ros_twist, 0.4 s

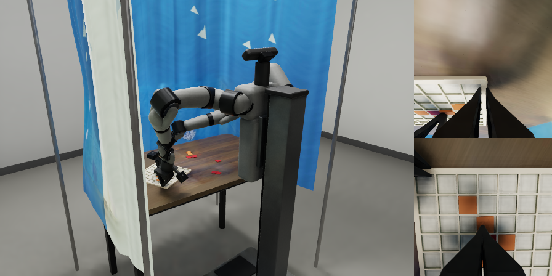R 379 264 21, -12 32 -94, 93 36 0, 0. L 276 314 17, 24 9 -97, -35 94 0, 7. Camera -852 983 719, 72 -60 -34, -64 -77 0

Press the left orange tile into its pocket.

right_twist: {linear: {x: -0.001, y: 0.003, z: 0.012}, angular: {x: -0.01, y: -0.01, z: 0.01}}
right_gripper: {position: 0.000}
left_twist: {linear: {x: 0.000, y: 0.000, z: 0.000}, angular: {x: 0.00, y: 0.00, z: 0.00}}
left_gripper: {position: 0.002}
